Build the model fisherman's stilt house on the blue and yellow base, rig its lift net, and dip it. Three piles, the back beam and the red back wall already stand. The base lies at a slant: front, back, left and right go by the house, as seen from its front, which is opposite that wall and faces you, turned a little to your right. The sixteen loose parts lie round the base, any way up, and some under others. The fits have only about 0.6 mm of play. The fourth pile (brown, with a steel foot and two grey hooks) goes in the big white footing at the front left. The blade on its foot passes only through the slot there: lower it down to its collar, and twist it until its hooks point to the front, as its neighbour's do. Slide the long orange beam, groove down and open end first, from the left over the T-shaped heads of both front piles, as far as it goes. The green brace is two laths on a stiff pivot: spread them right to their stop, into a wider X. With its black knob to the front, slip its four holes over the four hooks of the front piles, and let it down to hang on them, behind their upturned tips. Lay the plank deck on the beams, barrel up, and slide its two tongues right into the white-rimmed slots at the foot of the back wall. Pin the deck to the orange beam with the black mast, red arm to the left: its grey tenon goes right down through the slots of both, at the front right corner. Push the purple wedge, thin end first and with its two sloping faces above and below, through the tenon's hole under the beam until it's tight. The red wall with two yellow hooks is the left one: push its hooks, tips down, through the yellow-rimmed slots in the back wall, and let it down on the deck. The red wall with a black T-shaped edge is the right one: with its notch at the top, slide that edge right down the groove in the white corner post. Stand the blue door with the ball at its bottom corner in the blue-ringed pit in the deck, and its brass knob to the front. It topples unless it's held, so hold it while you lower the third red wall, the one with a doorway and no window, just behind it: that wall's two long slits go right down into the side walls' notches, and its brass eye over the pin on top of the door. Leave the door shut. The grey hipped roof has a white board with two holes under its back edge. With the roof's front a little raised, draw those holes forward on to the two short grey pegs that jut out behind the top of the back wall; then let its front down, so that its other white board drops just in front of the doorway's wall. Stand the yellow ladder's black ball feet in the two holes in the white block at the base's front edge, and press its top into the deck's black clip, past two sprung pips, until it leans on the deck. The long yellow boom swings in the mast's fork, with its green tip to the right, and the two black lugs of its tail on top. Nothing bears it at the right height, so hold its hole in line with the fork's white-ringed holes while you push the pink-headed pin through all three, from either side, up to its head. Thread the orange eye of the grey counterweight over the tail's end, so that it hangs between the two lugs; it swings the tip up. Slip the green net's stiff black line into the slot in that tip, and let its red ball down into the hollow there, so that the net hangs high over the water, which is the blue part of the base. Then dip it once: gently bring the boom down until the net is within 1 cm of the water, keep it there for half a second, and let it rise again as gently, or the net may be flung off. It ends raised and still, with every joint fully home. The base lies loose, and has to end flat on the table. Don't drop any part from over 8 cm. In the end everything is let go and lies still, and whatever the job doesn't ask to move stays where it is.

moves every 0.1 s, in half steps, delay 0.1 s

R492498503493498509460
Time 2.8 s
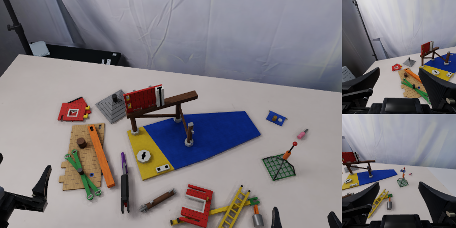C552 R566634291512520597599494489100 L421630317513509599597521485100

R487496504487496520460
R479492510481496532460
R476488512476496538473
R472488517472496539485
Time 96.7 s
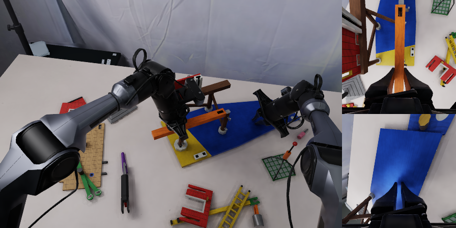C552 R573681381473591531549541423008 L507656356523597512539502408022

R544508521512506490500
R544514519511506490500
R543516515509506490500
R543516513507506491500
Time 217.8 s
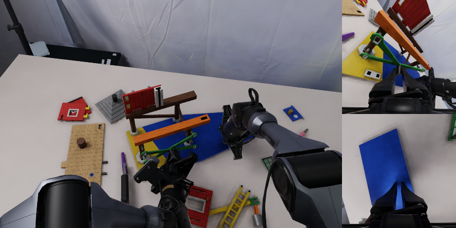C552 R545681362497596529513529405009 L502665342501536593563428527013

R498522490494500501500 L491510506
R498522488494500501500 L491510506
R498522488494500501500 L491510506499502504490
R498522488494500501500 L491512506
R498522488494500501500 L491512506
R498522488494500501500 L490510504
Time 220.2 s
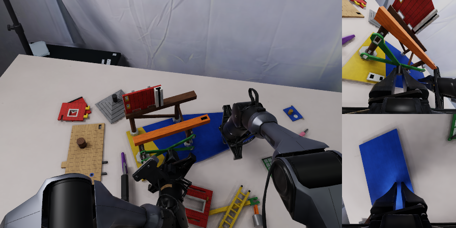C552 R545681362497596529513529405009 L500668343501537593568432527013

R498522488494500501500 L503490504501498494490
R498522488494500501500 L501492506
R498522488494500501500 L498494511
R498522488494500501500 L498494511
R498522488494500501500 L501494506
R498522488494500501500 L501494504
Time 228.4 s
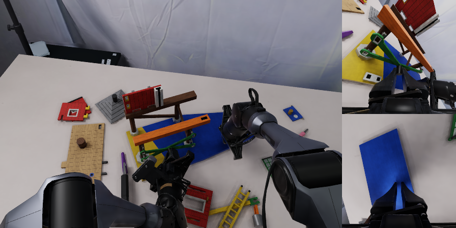C552 R545681362497596529513529405009 L501668344502535594562426526013

R498522488494500501500
R498524488494500501500
R498522488494500501500
R500522488494500501500 L501496496
R500522488494502501500 L502494489
R498522488494500501500 L504492485502498500490
R498522488494500501500 L504492487
R498522488494500501500 L502492489
R498524488494500501500 L503492493
R498522488494500501500 L504492497
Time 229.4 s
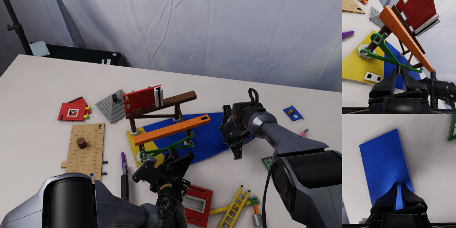C552 R545681362497596529513529405009 L500668344502535594561426527013

R498522488494500501500 L504492497502502500490
R500522488494502501500 L505492495
R500522488494500501500 L504492499
R498522488494500501500 L503492504
R498522488494500501500 L503494504
R498522488494500501500 L502494502
R498522488494500501500 L502494502
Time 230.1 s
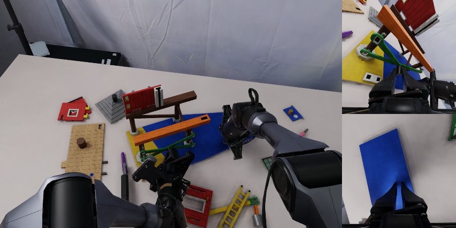C552 R545681362497596529513529405009 L501668344502535594562426526013

R498522488494500501500 L500494500
R498522488494500501500 L500494500
R498522488494500501500 L500494500
R498522488494500501500 L500494500
R498522488494500501500 L500494500
R498522488494500501500 L500496500
R498522488494500501500 L502496500
R500522488494500501500
R500522488494502501500
R498522488494500501500
R498522488494500501500
R498522488494500501500
R498522488494500501500 L501500496501500496490
R498522488494500501500 L504502489503500493490
R498522488494500501500 L504502485505498491490
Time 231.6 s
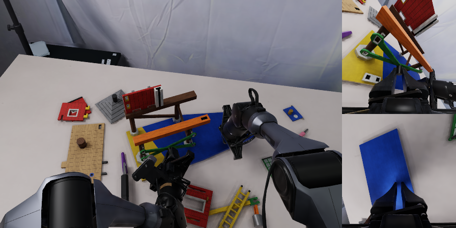C552 R545681362497596529513529405009 L501667344503534594561425525013

R498522488494500501500 L503502483507498491490
R500522488494502501500 L502502488505500495490
R500522488494502501500 L502506489
R498524488492502501500 L503510493
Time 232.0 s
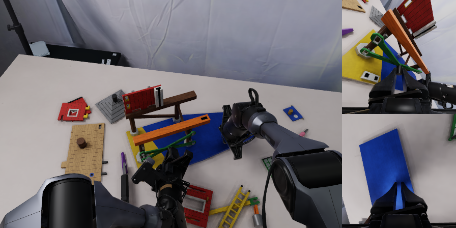C552 R545681362497596529513529405009 L501666344503532595555421525013

R498522488494500501500 L503510495500502502490
R498522488494500501500 L503510495
R500522488494500501500 L503510495
R498522488494500501500 L503510495
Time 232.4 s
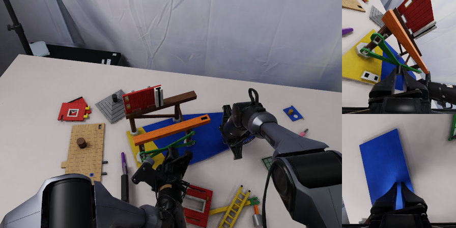C552 R545681362497596529513529405009 L501666344503532595555420525013

R498522488494500501500 L503510495
R498522488494500501500 L503508495
R498522488494500501500 L503506495
R498522488494500501500 L503504495
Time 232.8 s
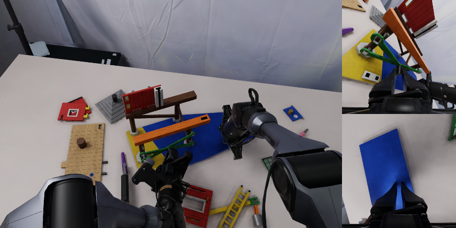C552 R545681362497596529513529405009 L501667344503532595556421525013

R498522488494500501500
R498522488494502501500
R498524488492500501500
R500522488492502501500
R500522488494502501500
R498522488494500501500
R498522488492500501500
R498522488494500501500
R498522488494500501500 L498498502502502498490
R498522488494500501500 L497498505505502495490
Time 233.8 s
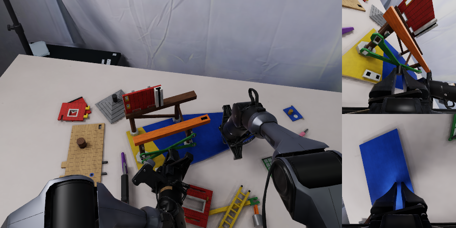C552 R545681362497596529513529405009 L501667343503532595556421524013

R498522488494500501500 L494498503
R498522488494500501500 L494500503
R498522488494500501500 L494500503
R498522488494500501500 L496502503498500500490
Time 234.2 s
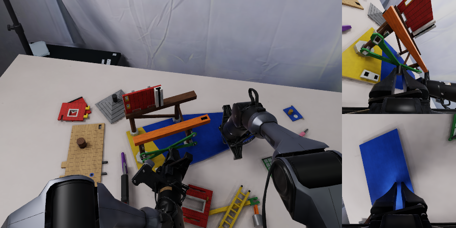C552 R545681362497596529513529405009 L501666343505529595554419522013

R498522488494500501500
R498522488494500501500 L498502502
R498522488494500501500 L499502506
R498522488494500501500 L498500511
R498522488494500501500 L498500511
R498522488494502501500 L497502507
R498522488494502501500 L499502504
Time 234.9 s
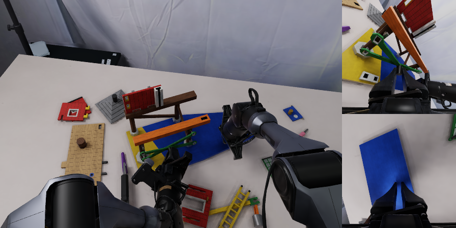C552 R545681362497596529513529405009 L501666344505529596555419522013

R500522488494502501500
R500522488494502501500
R500522488494500501500
R500522488492500501500
R498522488492500501500
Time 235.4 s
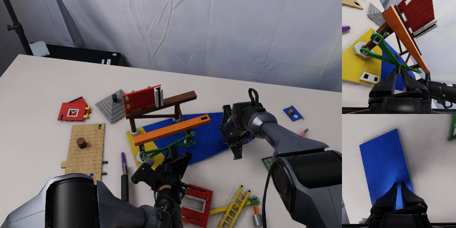C552 R545681362497596529513529405009 L501667344505530595555419522013

R498522488494500501500
R498522488494500501500
R498522488494500501500
R498522488492500501500
R498522488494500501500
R498522488494500501500 L501498494
R498522488492500501500 L502498488502498502490
R498522488492500501500 L502498486
R498522488494500501500 L500496490
R498522488494500501500 L501496492
